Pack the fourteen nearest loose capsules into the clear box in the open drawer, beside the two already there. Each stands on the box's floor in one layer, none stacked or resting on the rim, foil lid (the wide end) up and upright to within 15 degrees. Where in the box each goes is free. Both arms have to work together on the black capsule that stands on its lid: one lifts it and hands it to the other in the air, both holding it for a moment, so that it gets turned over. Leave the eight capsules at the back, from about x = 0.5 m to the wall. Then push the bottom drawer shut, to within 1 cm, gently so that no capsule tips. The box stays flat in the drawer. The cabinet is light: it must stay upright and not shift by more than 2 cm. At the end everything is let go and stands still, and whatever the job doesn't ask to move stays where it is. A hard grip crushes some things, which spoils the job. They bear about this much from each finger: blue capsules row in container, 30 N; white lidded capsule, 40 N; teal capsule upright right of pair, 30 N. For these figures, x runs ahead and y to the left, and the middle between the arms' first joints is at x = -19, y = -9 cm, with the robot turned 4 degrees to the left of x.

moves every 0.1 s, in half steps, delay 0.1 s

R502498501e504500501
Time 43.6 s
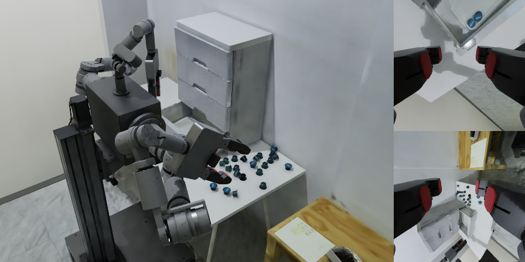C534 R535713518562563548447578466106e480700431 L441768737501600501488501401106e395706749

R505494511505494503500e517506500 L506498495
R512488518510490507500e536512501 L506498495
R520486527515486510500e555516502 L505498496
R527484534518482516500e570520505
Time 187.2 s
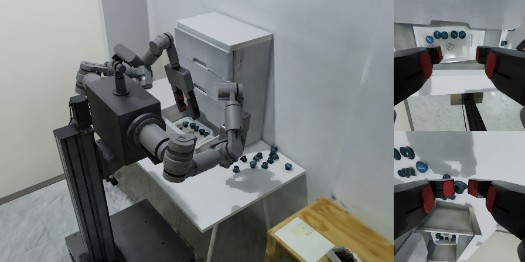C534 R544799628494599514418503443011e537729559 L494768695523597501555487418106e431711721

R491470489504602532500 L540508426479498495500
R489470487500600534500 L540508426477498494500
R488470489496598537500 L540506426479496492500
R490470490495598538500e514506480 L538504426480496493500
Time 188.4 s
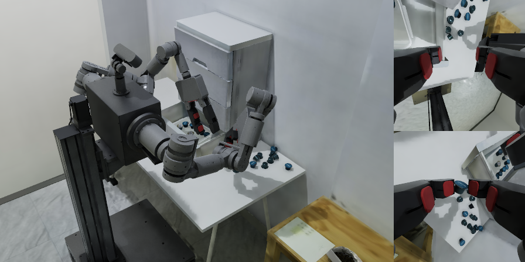C534 R538779621464585539521466592011e543736549 L517765648536585463555448434106e436721710

R485482497475574549500 L528494439488498496500
R481492506477562543500e508516471 L528502451490498497500
R471512521486540527500e503522468 L521510463493500500500
R468530531492520514500 L515512472496500499500e497496508
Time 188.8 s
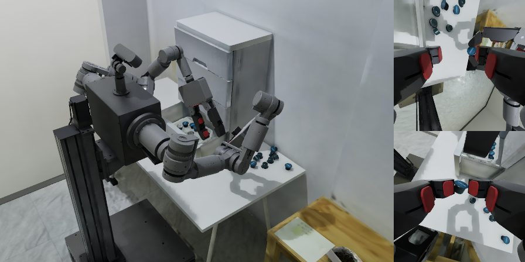C534 R534777621459580543563491577011e543737547 L522765639539582457555442439106e436722709

R473530528498506506500 L512510484e496490517
R481520521 L506508492
R490512510 L502504497
R498504503e505500489
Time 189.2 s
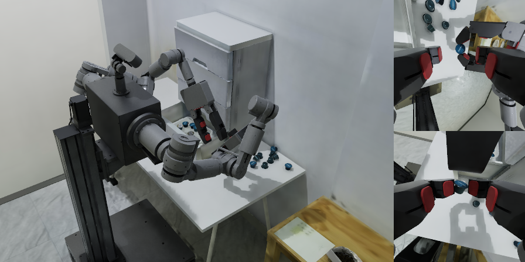C534 R529782626458579544568495573011e541742545 L524767635539581456554441439106e436721709

Re508498489
hold
hold
hold
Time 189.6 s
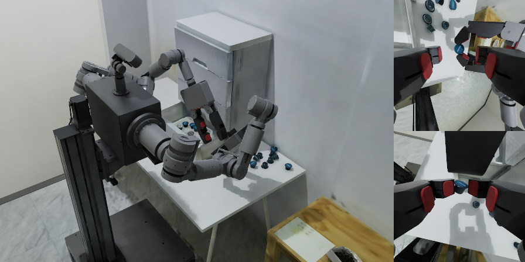C534 R529782627458579544568495574011e541742545 L524767635539581456554441439106e436721709

L502506497
L506512495
L515526486
L521538478e501504496
L523542475500500500495e501506496
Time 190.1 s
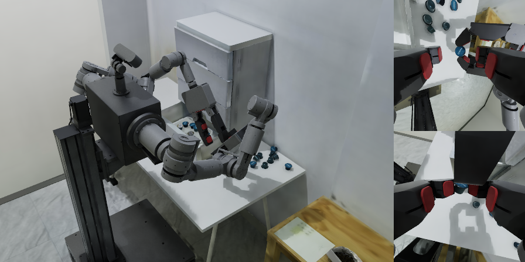C534 R529782627458579544568495574011e541742545 L527771634539581457554442440106e436723709

L523542475500500500495
L519538479500500500493
L517532483500500500493
L510520485500500500493
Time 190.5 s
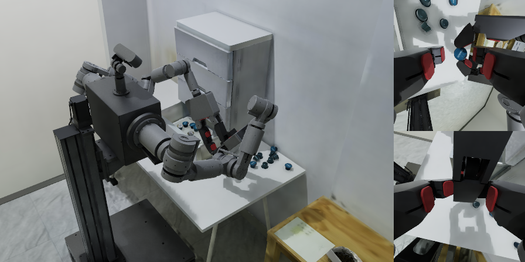C534 R529782627458579544568495573011e541742545 L531780629539581457555442440088e437725706

L506512492500500500493
L504508498500500500493
L503506500500500500493
L501504498500500500493
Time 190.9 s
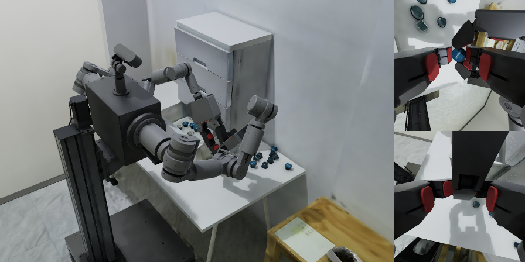C534 R529782627458579544568495573011e541742545 L532782628539581457555442440075e437725705

L501502498500500500493
L501502498500500500493
L501504498500500500493e500494507
L502504497500500500493e498496506
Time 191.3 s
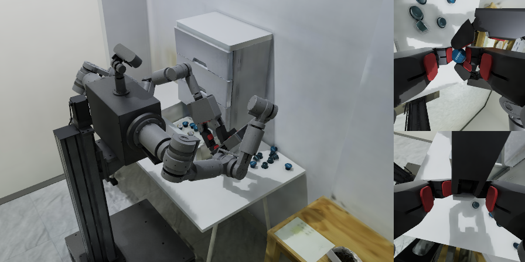C534 R529782627457579545568495574009e541742545 L533783627539581456554441440025e437726705

L502504497500500500493
L500500500500500500493
R503496500 L500500500500500500495
R503496500 L501500498500500500495
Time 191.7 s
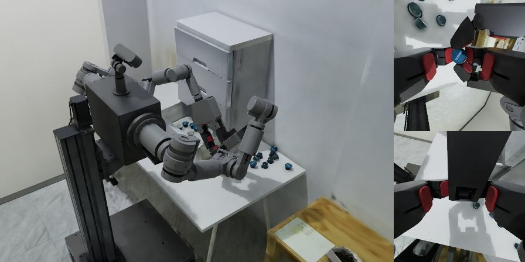C534 R529782628457578545568495573007e541742545 L533783626539581456555442440017e437725705

L500500500500500500495
hold
hold
L500502500
L501502498500500500505
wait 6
R500498500 L500500500500500500507
R501498498
R502496497500500500540
R503494495500500500540
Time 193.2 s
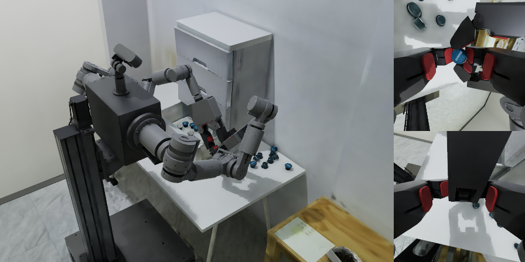C534 R529782627458579545568495573031e541742544 L533783626539581456555441440013e437725705

R505492496500500500540
R502490497500500500540e515490486
R502490497500500500540e514490483 L495492507500500500507
R502492497500500500523 L490480510
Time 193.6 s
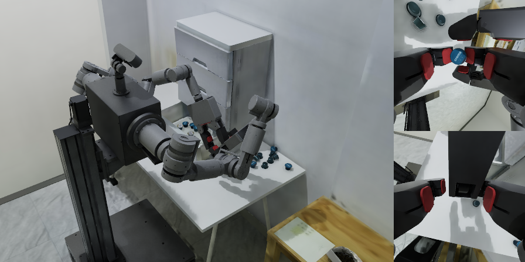C534 R530781625458579544568496573097e543740543 L532783626539581456555442440005e437724706

R515482493507490493510 L480458525
R524474487513480485500 L468440538
R529490494528460468500 L458446563507502505500
R528510502538444453500 L452458578513502506500
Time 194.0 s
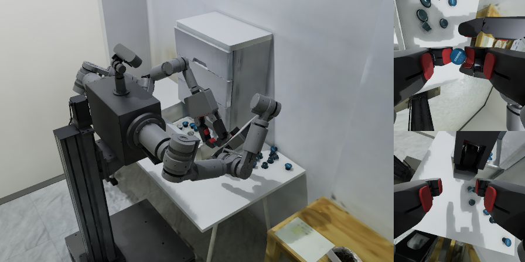C534 R535777624461580546554479582106e545740540 L526773634538582457555443439005e436720711

R525526510542436444500 L445478598517502510500
R524534515544432438500 L439498614521504512500
R524538515539430435500 L438508618524504515500
R524538515536430432500 L438512618524504515500e493476517
